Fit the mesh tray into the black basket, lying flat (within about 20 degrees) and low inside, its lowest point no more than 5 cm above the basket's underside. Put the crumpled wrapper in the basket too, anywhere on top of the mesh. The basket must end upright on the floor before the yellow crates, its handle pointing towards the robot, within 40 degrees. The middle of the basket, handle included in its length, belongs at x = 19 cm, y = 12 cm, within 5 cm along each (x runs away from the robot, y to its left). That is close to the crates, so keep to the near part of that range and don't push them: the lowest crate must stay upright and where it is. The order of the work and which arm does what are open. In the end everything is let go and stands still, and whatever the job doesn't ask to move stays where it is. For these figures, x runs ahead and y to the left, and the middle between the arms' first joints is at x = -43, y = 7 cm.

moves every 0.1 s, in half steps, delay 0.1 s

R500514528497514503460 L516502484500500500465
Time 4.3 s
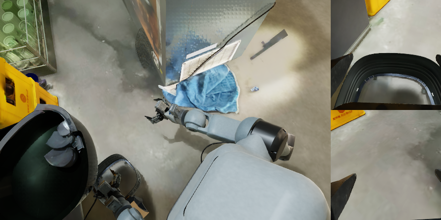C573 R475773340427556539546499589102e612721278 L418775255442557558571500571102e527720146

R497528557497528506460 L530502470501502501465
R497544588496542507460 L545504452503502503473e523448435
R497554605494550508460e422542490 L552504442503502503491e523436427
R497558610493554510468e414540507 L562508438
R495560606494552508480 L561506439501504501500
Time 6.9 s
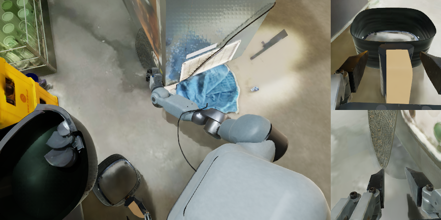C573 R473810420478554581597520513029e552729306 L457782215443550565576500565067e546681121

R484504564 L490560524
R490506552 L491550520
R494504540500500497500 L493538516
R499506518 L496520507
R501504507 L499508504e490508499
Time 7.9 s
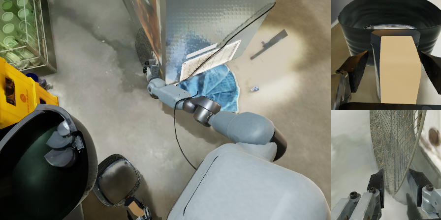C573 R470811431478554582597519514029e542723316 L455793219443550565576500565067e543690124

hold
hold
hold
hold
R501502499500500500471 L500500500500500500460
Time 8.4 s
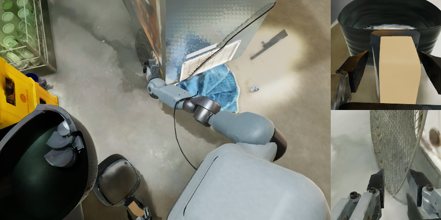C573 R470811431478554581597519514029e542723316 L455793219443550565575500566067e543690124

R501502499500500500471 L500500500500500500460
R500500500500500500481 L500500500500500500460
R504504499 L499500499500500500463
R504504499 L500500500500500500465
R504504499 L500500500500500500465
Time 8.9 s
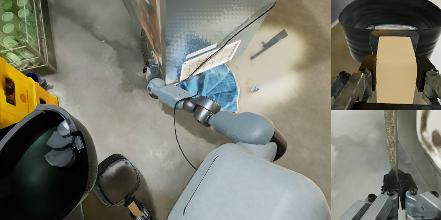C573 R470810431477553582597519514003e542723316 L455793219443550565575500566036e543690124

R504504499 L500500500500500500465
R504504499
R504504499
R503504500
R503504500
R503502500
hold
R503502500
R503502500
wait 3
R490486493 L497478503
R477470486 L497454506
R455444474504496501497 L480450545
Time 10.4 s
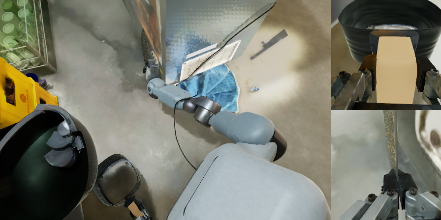C573 R470810430480555581598518512003e544724314 L455791219444551565575500566036e542692125

R434422470507492501498 L460458585503502503490
R429424466518478496498 L447468612504504504490
R438436463527468490498 L446476616504504504490
R456460459527464487498e557506506 L447482614
R461462460527464487498e557502514 L447482614e448578544
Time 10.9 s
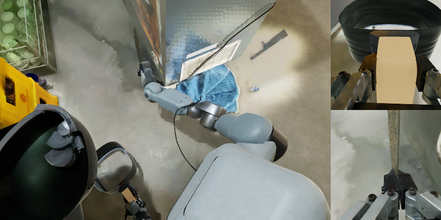C573 R461799421471547583595507530003e552727312 L445787241445551566577500564036e537703132

R456460462530462487498 L449486610503504503490e439576547
R453464456530462487498 L450488612503506503490
R458466455528462486498 L449488610
R459466456527462487498 L452488610
R459466456527462487498 L450488609501502501490e426558565
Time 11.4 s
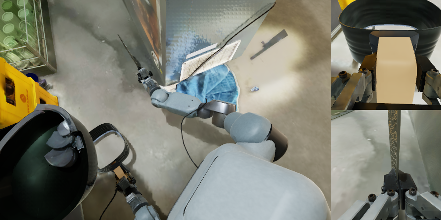C573 R456794414453533582583485553003e563726314 L435787264446551567578500563036e526719144

R459468453527462487498 L450488609e416552563
R461468452525462486498 L449490607501504504490
R461468452525464486498 L453494606
R461470455524466487498 L469514571
R462472453523468489498 L483530537e450510518
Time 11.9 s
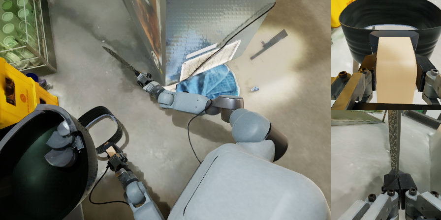C573 R450788404434524571559458569003e572723320 L423788290447550568579500562036e511731161

R469476463517474492498 L493532510e455500494
R473480470511480494498 L497520506
R477484477506486500498 L497504506
R479486484503492503498
R482490487
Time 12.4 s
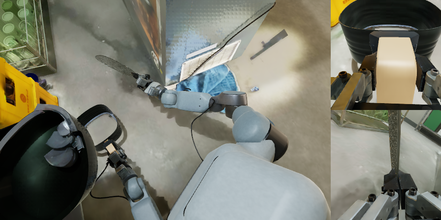C573 R448786400427521564548449571003e575721323 L423793292446550568579501562036e505732163

R483490489
R483488489
R482488490
R486490491
R490494493
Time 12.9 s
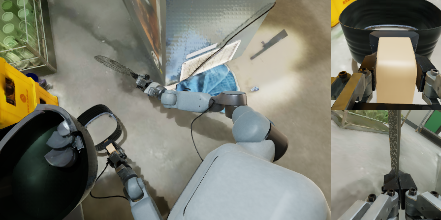C573 R447785399426521564547449572003e574721323 L422793292446550568579501562036e505732163

R496498496
hold
hold
hold
R486496486508490494498 L500498500500502500536
R473492470516480490498 L500498500500502500536
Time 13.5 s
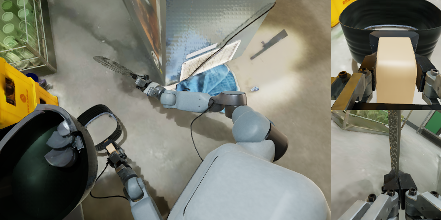C573 R446785398425520563546448572003e574720323 L423793292446550568579501562037e505732163

R463488457523470483498 L504478493500502500532
R456486450527466482498 L509460489503502500514e486488466
R453484448530464482498 L510450484e485486459
R452486446530464482498 L513450484501504501500
R453486448530464482498 L516446484
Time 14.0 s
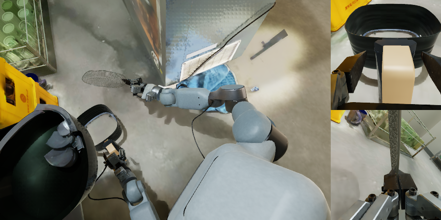C573 R434782384411521541513425565003e573715330 L424784289447548570580500560071e503729157

R453486448530464482498 L511446480501504501500
R453486448530464482498 L506442475
R452484449528464480498 L503442472501504501500
R452482449528464480498 L500442469503506503500
R453480450530464482498 L497442466503506503500
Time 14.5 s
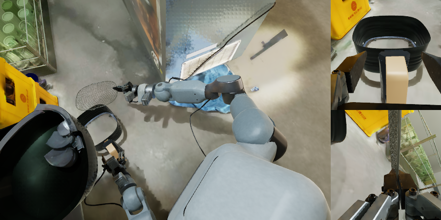C573 R423779371406528519483412545003e569710337 L425772284449547572582500558071e503726149

R452482449531462483498 L497444463
R452484449530462482498 L499442465501504501500
R452484452530464482498 L499440465503504503500
R452482449528464483498e453478515 L496442465503504503500
R453484450527468485498 L499448467501504501500
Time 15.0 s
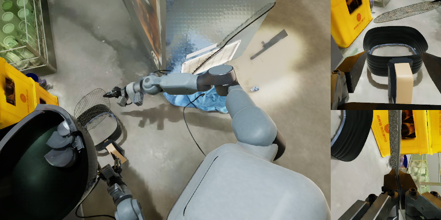C573 R411775355410544494456411506003e558702344 L424757275451543575584500555071e502719138

R456484459525472486498 L497452469501504501500
R468488470520478489498 L500462477
R476490479513484493498 L500472483501504501500
R490498493506492494498 L503486492
L500494494
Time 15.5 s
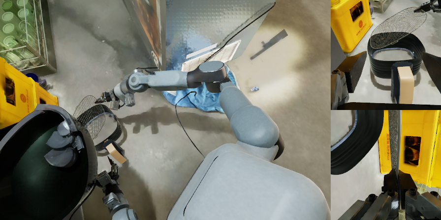C573 R403773347417553485449416484003e549698346 L423749270452542577585500552071e501714132

R500502506 L503496500
R501502504 L503496500
L501496499
L501496499
hold
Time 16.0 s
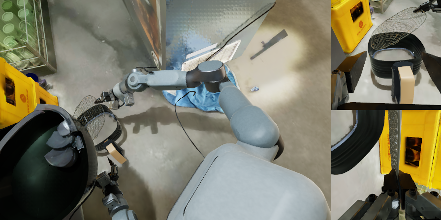C573 R403773347417554486449416484003e549698346 L423749270452542577585500552071e501713131

hold
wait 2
R506520494501502501498
R509540489
R513564479504500499498
R511570477
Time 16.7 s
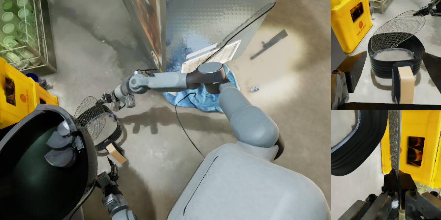C573 R404779346416553487449416483003e548700344 L423749270453542577585500552071e501713131

R509570480
R507570484
R507564487501500496498
R507560487
R501548487
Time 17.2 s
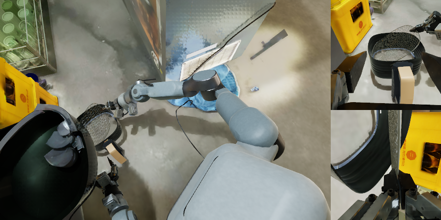C573 R405794342417554488448416482003e544705339 L423749270453542577585500552071e501713131

R500540489
R501528493
R500522494
R501512496
R503508497
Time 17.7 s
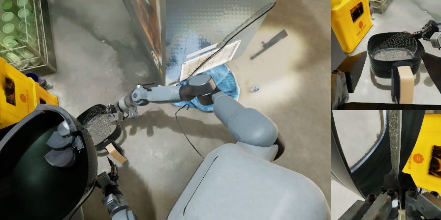C573 R405800340417554488448417482003e541707335 L423749270453542577585500552071e501713131

R503504497
R503504497
R503504497
R503504497
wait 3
R501496501506498494524
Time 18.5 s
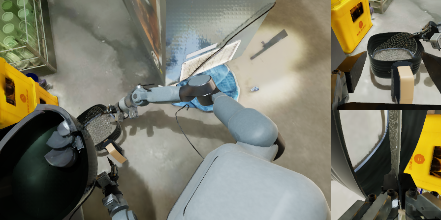C573 R405801340417555488448417482003e541707336 L423749270453542577585500552071e501713131

R503492503511496486524
R501492504517494477519
R499496504520492475506
R501504501521490473500
R504508501523490472500
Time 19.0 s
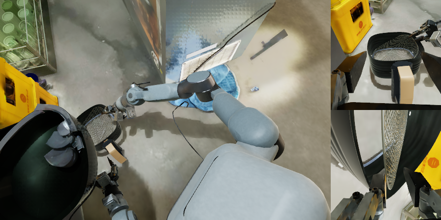C573 R408803342431572493433433468026e538703338 L423749270453542577585500552071e501713131

R501508499523492475500
R501508499521492476500
R501510499520492475500
R501510501520492475500
R501504504514494480500
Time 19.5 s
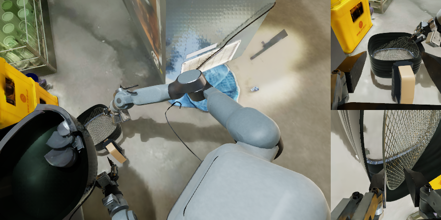C573 R410807341450587504423458452026e529699337 L423749270453542577585500552071e501713131

R504500507511496486500
R506476517507498490500
R508454523506498494500
R503446523
R500454514
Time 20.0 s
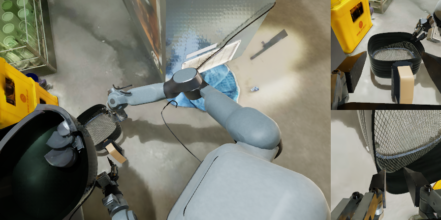C573 R412801345457590509421468448026e526695338 L423749270453542577585500552071e501713131

R496474504
R494486503
R497494500
R499494501
R499496501
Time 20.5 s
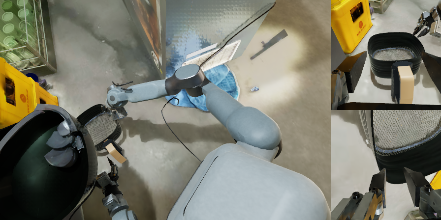C573 R412798345457590508421467448026e527694340 L423749270453542577585500552071e501713131

R497496503
R499496501
hold
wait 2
R534496509501514501540
R569490516503530503540
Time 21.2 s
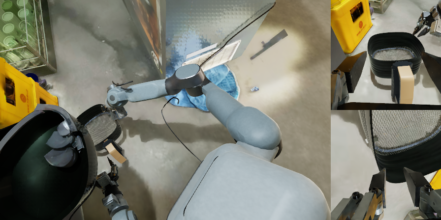C573 R414797347456589511419467451036e532694342 L423749270453542577585500552071e501713131

R613492512504540504534
R629488499503544508515
R639488495501542507506
R639488495501540507500
R637486496501538504500
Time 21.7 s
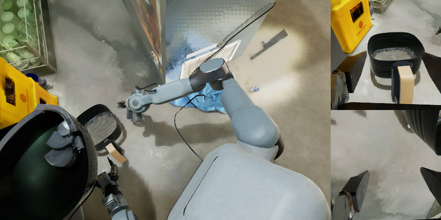C573 R443794354460586531408464482070e555695348 L423749270453542577585500552071e501713131

R641490498500536503500
R637488499501534501500e605500492
R641492500501532501500e605500486
R640494496500532500500
R643492502501530499500
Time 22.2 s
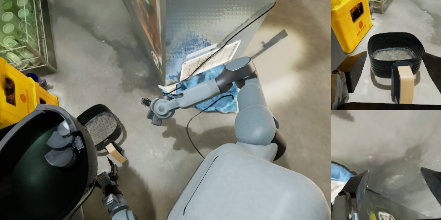C573 R478791356471585544408462512071e581695346 L423749270453542577585500552071e501713131

R640492502500528497500
R648498502499530496500e630534410
R647498506500530494500e619518410
R647500503499530493500
R647500506499526493500
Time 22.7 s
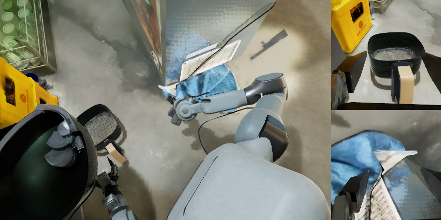C573 R518789359489585552413466537071e611697329 L423749270453542577585500552071e501713131

R647498509499524493500
R648500513499524490500e582466432
R646500516499524490500e572462437
R648502516497524489500
R647504517497522489500
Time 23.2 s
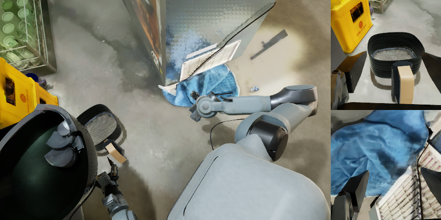C573 R554790362506586550421473555071e631689313 L423749270453542577585500552071e501713131

R646504524497518489500e552462436
R650506526496518487500e548476421
R654508527496520487500
R650510531496520487500
R650512534493518487500e520490446
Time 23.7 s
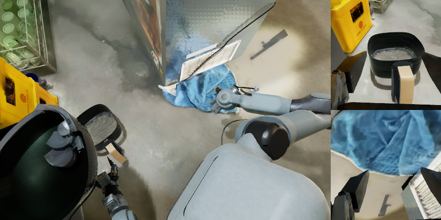C573 R585791368520587545428482567071e641680302 L423749270453542577585500552071e501713131

R648514536492516489500e514498452
R650518540489518489500
R648518544489516489500
R637518547489514491500
R627520543489514491500
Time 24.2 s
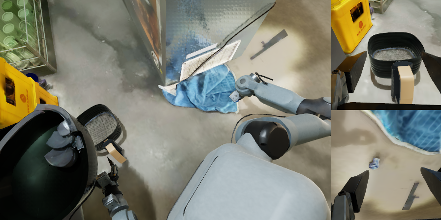C573 R622796378533589531437496577071e643678296 L423749270453542577585500552071e501713131

R599514537492510494500
R571510531494506497500
R538506516
R516502507
hold
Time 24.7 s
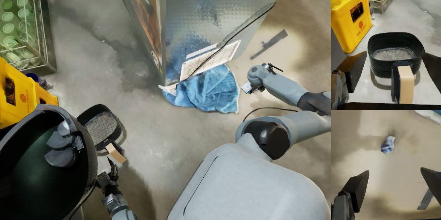C573 R637798383537589525441502580071e642678300 L423749270453542577585500552071e501713131

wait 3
R517528506493502510500
R531556511486506520500
R558580521483510525500
R566596524482510530500
R565600520486510520500
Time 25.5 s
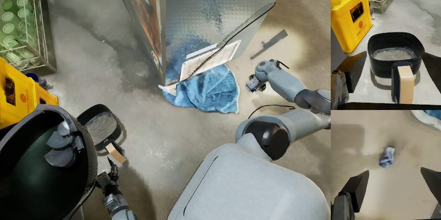C573 R641814387518597514442499581071e637685306 L423749270453542577585500552071e501713131

R555596513491508508500
R531578506494504503500
R523560503
R514540500
R510530496
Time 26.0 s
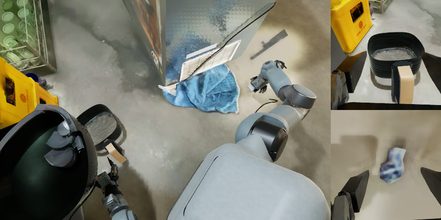C573 R649831390514599509444500583071e624697315 L423749270453542577585500552071e501713131

R507514496
R501506496
hold
hold
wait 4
R501502499500500500460
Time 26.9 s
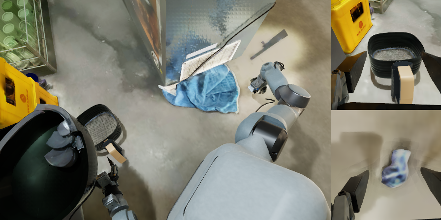C573 R649832390514599509445500583071e622699317 L423749270453542577585500552071e501713131

R501502499500500500460
R500500500500500500460
R501498499501500499460
R500498500500500500469
R499498499500500500469e497502500
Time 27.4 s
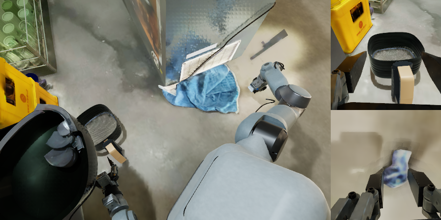C573 R649832389515598509445500583031e622699316 L423749270453542577585500552071e501713131

R499498501500500500469
hold
hold
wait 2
R479470487499500510490
R459444473497498520490
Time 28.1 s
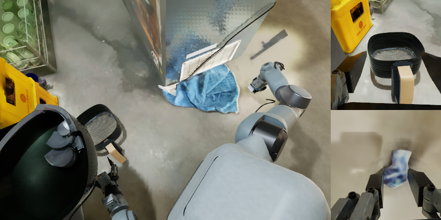C573 R647831388512599508446499584031e625696314 L423749270453542577585500552071e501713131

R429420466497496525490
R404410463496496530490
R383414462494496531490
R378424460494496528490e540446466
R370434463494496525490e528456477
